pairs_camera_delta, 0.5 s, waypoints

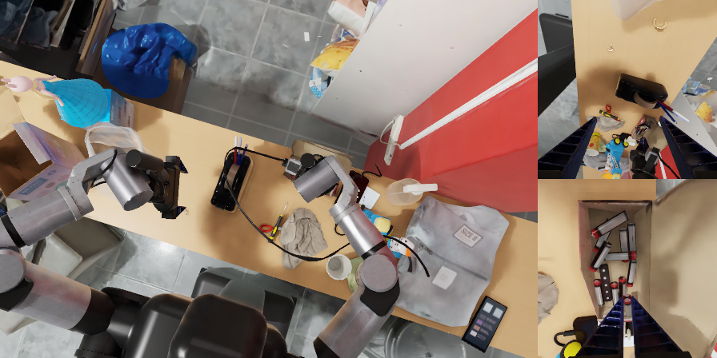R 166 -9 1285, 7 -3 100, 37 -93 -6, 12. L -228 29 1102, 19 11 97, 4 -99 11, 92. Camera 1338, -2 -11 -99

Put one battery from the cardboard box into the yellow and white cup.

R: position x=+2 y=+72 z=-95 rotation rx=+2.6 ry=-5.8 rz=+11.0 grip=-12 | L: position x=+0 y=+0 z=+0 rotation rx=-0.1 ry=+0.0 rz=+0.0 grip=+1
